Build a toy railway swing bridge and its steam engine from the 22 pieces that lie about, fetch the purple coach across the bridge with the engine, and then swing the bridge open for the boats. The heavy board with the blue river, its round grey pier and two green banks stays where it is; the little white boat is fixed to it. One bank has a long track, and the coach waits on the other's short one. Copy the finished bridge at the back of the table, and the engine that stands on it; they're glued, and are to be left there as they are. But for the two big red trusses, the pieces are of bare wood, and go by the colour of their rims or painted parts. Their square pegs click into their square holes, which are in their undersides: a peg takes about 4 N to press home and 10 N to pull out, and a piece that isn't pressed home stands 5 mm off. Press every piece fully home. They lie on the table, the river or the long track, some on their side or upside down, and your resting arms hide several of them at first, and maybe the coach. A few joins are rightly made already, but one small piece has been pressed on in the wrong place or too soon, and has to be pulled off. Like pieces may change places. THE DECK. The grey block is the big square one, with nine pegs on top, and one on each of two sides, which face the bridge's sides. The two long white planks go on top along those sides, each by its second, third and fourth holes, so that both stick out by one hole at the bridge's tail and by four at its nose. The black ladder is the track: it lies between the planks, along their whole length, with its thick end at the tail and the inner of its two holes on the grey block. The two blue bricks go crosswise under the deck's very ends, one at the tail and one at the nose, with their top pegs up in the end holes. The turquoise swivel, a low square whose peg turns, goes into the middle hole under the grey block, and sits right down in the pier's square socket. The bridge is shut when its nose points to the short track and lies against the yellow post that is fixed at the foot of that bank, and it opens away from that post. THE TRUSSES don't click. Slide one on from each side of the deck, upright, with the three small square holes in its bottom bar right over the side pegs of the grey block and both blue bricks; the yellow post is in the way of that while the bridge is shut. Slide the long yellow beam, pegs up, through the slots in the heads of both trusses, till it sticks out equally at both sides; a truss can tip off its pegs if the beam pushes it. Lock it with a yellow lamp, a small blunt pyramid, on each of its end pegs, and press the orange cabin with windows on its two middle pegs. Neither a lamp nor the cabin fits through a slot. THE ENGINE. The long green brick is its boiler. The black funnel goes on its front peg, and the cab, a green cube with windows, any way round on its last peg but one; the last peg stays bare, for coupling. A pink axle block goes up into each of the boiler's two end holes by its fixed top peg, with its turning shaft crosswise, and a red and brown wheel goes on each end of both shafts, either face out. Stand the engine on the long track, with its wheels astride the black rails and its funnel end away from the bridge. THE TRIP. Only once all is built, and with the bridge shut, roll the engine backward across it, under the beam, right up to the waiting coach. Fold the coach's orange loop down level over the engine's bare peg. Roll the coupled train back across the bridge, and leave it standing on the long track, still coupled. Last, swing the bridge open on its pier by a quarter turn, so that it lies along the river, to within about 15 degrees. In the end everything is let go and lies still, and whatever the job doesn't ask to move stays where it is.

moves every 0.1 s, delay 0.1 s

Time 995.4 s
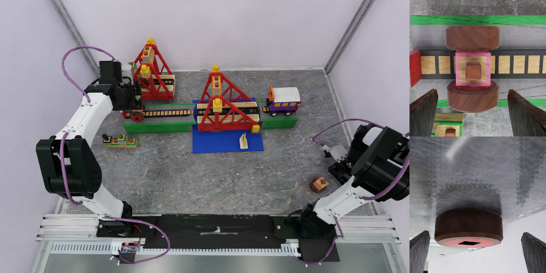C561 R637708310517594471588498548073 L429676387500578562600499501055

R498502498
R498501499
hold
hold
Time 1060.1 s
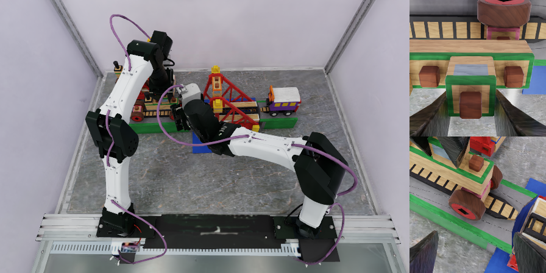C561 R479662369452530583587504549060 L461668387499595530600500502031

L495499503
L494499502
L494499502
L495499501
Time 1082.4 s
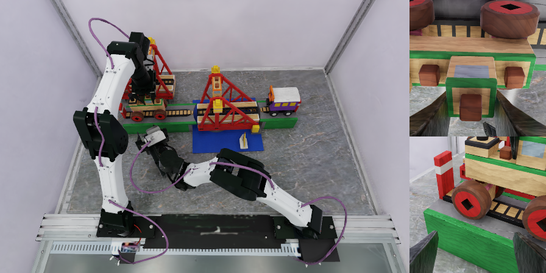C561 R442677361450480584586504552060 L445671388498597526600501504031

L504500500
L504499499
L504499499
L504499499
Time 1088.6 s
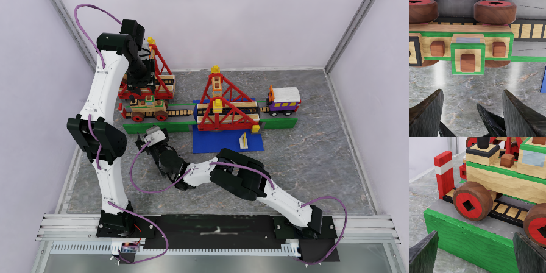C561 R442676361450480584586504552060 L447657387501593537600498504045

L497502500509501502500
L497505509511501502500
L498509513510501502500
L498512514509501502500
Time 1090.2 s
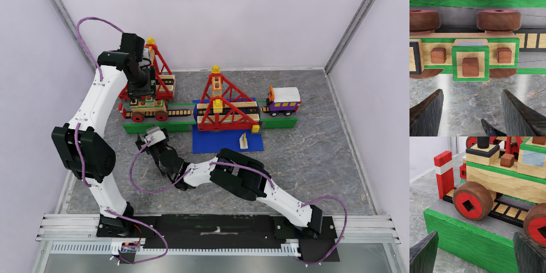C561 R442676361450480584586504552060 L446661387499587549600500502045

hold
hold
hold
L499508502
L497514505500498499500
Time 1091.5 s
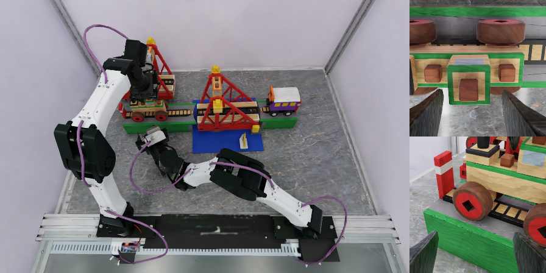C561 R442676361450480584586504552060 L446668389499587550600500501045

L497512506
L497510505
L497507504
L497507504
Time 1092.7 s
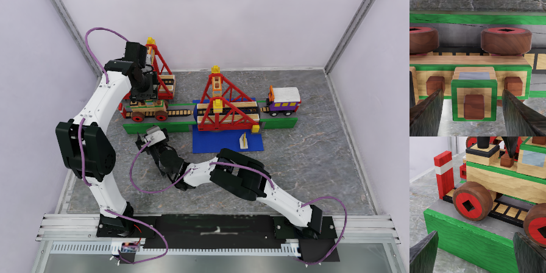C561 R442676361450480584586504552060 L445671390499587550600500502045

hold
hold
L501500500500500500472
L501500500500500500472
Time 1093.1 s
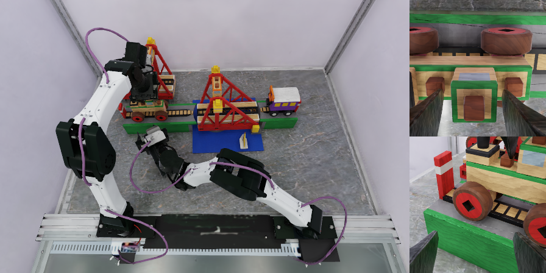C561 R442676361450480584586504552060 L445671390499587550600500502042

L501500500500500500479
L500500499500500500487
L500500499500500500487
L500500499500500500487
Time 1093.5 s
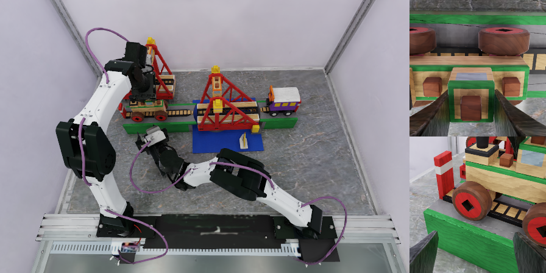C561 R442676361450480584586504552060 L445671390499587550600500502031

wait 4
R515499500499502497500 L505500499
R530499500497503494500 L510500499
R543497499495504491500 L514500499
R548489500494505491500 L516500500
R549485501494505492500 L519500500
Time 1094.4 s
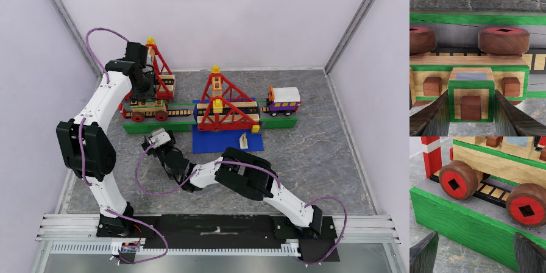C561 R450678359449487585586498551060 L446671390499586550600500503031

R549491499493505492500 L520500500500501500490
R550500498491505490500 L522500500
R549507497490505489500 L523500501
R550509497489505488500 L525500501
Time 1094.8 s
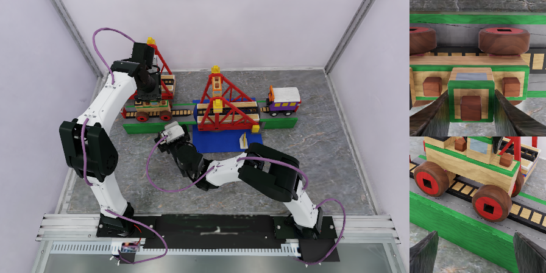C561 R465672358452495588588495548060 L451671390499586551600500502031

R551508497489506489500 L527500501
R551508496488506489500 L529500500
R551509496487506489500 L530499500
R552512496486506489500 L531499500
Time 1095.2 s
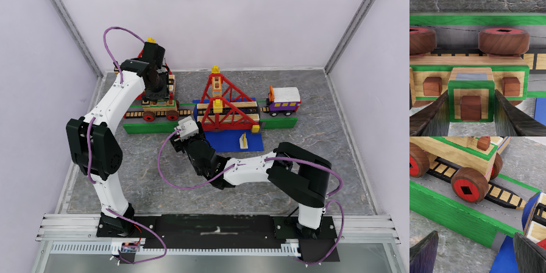C561 R479670357456507589589491545060 L458671391500586551600500501031

R553514495485506489500 L531499500
R553517494485505488500 L530499500499499499490
R552519492484505488500 L529498500
R551519491483504489500 L529498500
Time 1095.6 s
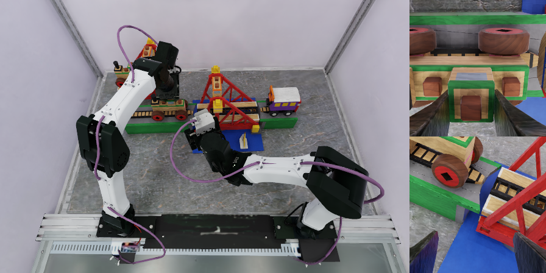C561 R494667356462519591591490540060 L467671391501586551600499500031

R551520490482504489500 L530498500
R552521490481504490500 L531498500
R552522489481504490500 L531499500
R552524488480504490500 L530500500
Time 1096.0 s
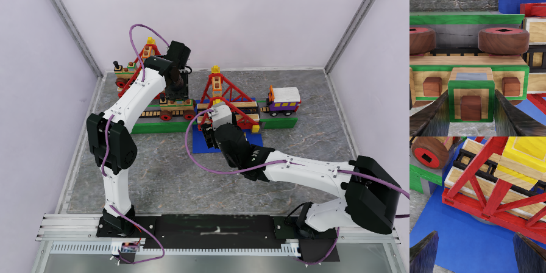C561 R509665355468532589593490536060 L476671391501586551600499500031

R551524487479504491500 L521500500
R551523486479504491500 L512500500
R549519486479504492500 L504500499
R547514487480505494500 L503500499
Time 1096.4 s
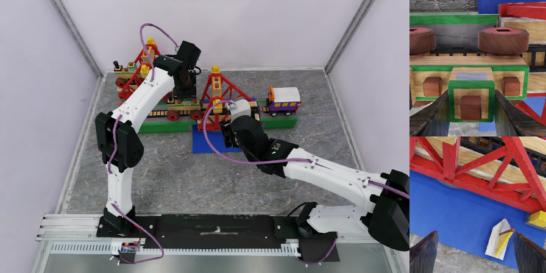C561 R526667354476547585594490532060 L482671391501586551600499500031

R546509488480505496500 L502500499
R544506489481505497500
R544505488480505498500 L502500499
R543505487480504499500 L502500499
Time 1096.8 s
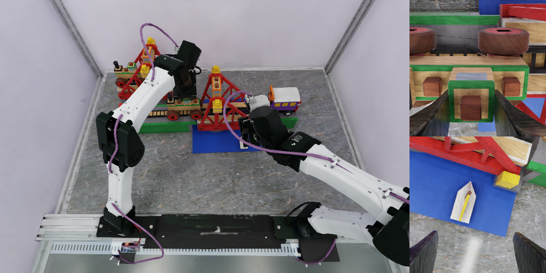C561 R541668352484561578596491526060 L482671391500586551600499501031

R540505487481503500500
R528506488485501500500
R522505488486500499500
R517504490488499499500
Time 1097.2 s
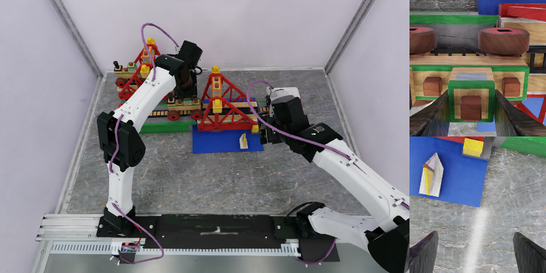C561 R554668350489572569598496519060 L482671391500586551600499502031

R517502493489499499500
R517503495491500499500
R513503495492499499500
R509504496492498499500
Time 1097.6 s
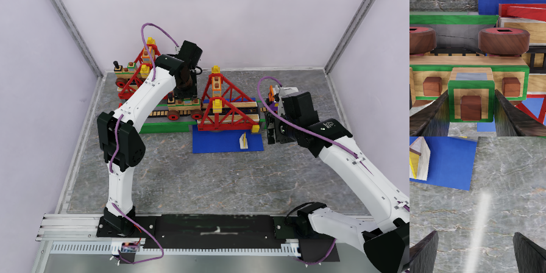C561 R560668348491577563599499516060 L482671391500586551600499502031

R508502498493498500500
R508502499494499500500
R508503499494499499500
R507504499494499499500
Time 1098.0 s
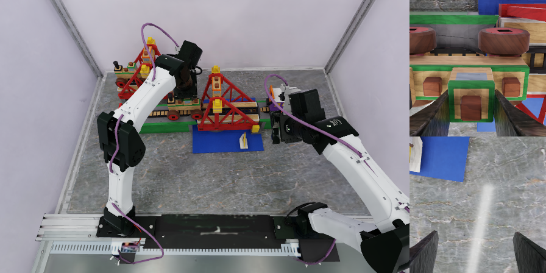C561 R563667347491579560599500515060 L482671391500586551600499502031

R504504500495498499500
R502504501496498499500
R500505501496498499500
R499504502497498499500
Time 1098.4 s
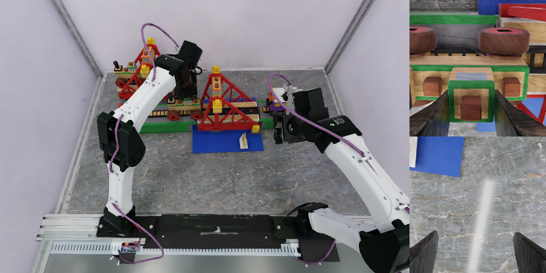C561 R565667346491580559599501515060 L482671391500586551600499502031

R499504503497498499500
R499504503497498499500
R500503503497498499500
R500502501
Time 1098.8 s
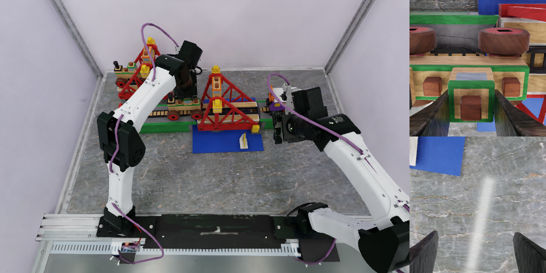C561 R565668346490581557599501516060 L482671391500586551600499502031

hold
hold
hold
hold
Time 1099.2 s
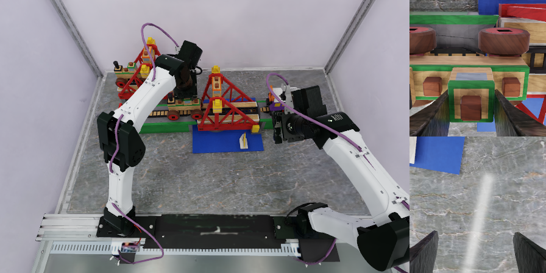C561 R565668346490582556599501517060 L482671391500586551600499502031

hold
L500500500500500500508
L500499500
L500499500500500500514
L500499500500500500511
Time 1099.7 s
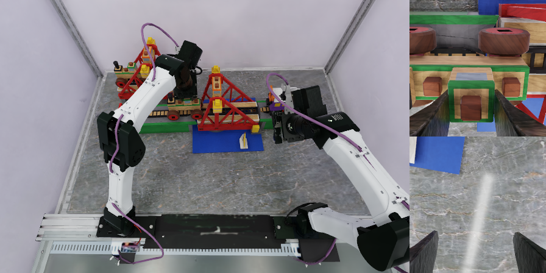C561 R565668346490582556599501517060 L482671391500586551600499502032

L500499501501500500509
L501496503
L501494504
L500495504
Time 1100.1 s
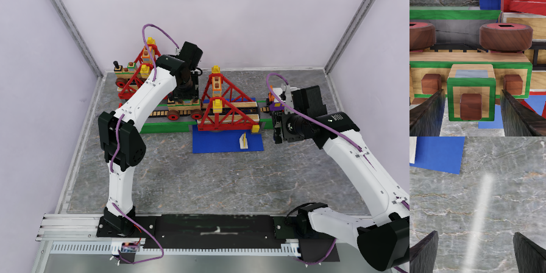C561 R565668346490582556599501517060 L482672390499587549600500501042

L500481500
L500468495
L492456482500504500500
L482453468497508502500
L474467461491515504500
L471472459489521505500
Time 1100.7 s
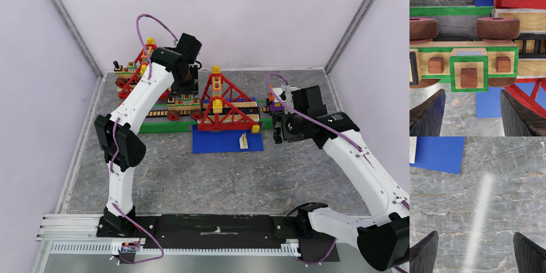C561 R565668346490582556599501517060 L482662387502587549600499498042

L474476468490525503500
L475482475491526502500
L478487480491528500500
L481489482492529499500
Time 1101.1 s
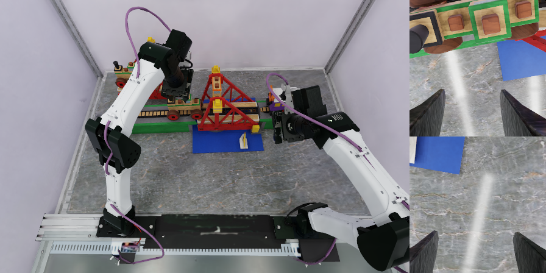C561 R565668346490582556599501517060 L476659380507592539598501478042

L484489484494530497500
L486492486494531496500
L487495487495531495507
L488495488496532494507
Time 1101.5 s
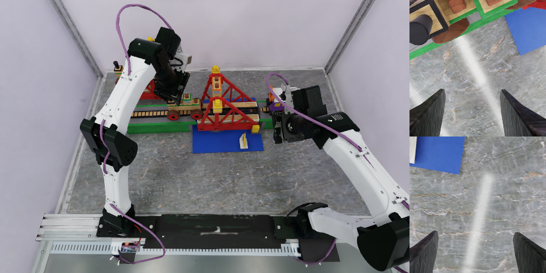C561 R565668346490582556599501517060 L472658377518594529589497455043

L489498491497532492507
L490499491497532491500
L491500492498531489505
L492502492499531488500
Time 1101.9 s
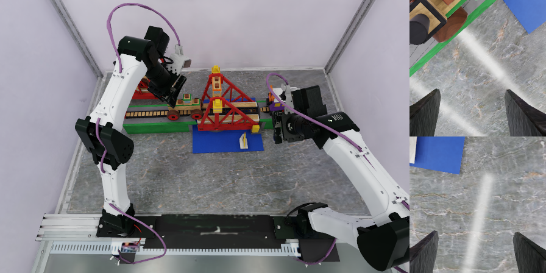C561 R565668346490582556599501517060 L468658376530593520574491433051

L493504493501530487500
L494507493501530486500
L494508492502529485500
L495503494505529483500
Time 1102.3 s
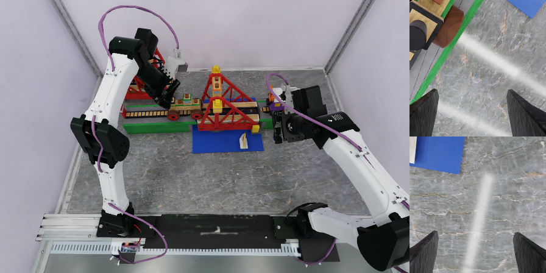C561 R565668346490582556599501517060 L465660377542590512554486417053

L495503493507528482500
L496501494509527481500
L497500494511525479500
L498495497514524478500
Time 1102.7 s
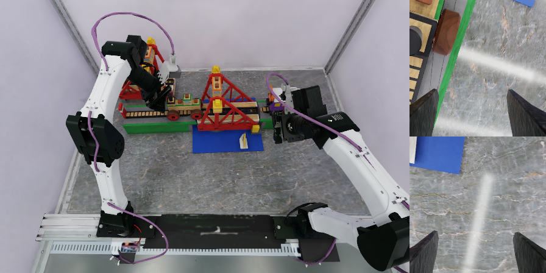C561 R565668346490582556599501517060 L462664377555584503531483407053

L499493499517522477500
L499491501519521476500
L505485508516517480500
L510479515513512483500
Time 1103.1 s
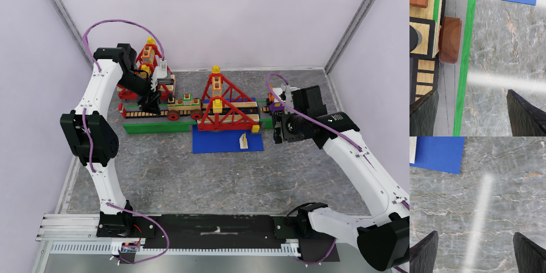C561 R565668346490582556599501517060 L459667378567574500511490401053

L514478517509509487500
L514488514503506489500
L512500507497504492500
L511504502495503493500
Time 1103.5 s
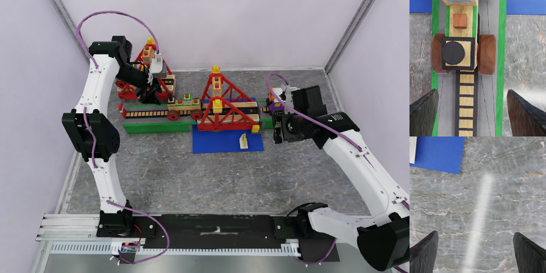C561 R565668346490582556599501517060 L461662386573568505503504400053

L510502500495502494500
L510499500496502494500
L511498500496502494500
L511499500496502494500
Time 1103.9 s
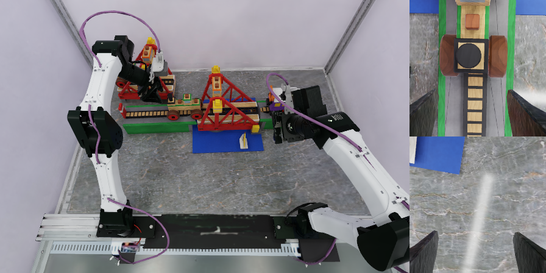C561 R565668346490582556599501517060 L461663389573568505503504400053

L511501498495502494500
L509501495494501494500
L508499493495501494500
L508497491495501494500
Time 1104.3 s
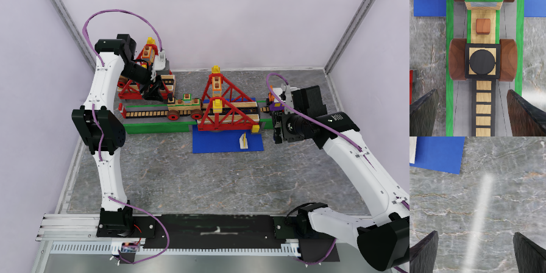C561 R565668346490582556599501517060 L462664391573568505502504400053

L508497491495501494500
L507497491495501494500
L507497491495501494500
L507497492496501494500
L505498495497501496500
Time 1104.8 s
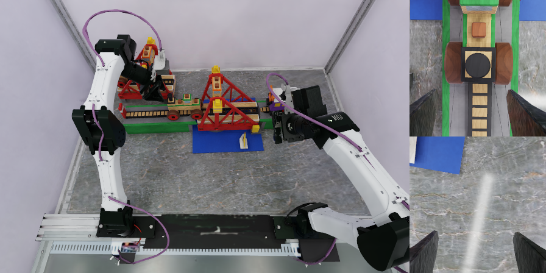C561 R565668346490582556599501517060 L463664390575566503502502400053

L503500497498500497500
L501501498
hold
L499502500
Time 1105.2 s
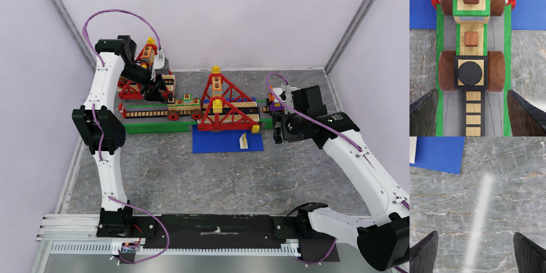C561 R565668346490582556599501517060 L464663389577564501502500400053

L498503501
L498502501
L499501501
hold
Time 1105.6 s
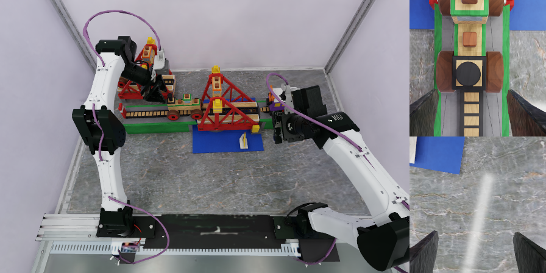C561 R565668346490582556599501517060 L464663389577564501502499400053

hold
L499498502
L499498502
L499498501
L499498501
L499498501
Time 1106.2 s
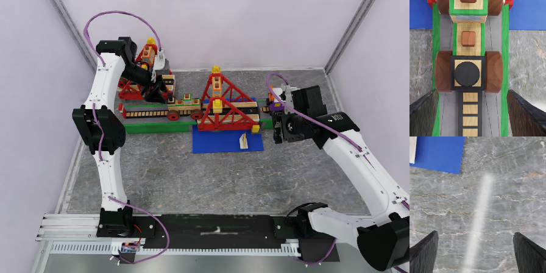C561 R565668346490582556599501517060 L464664389577564500502498400053

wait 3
L503506501
L506512502501501501500
L507516502
L507510502
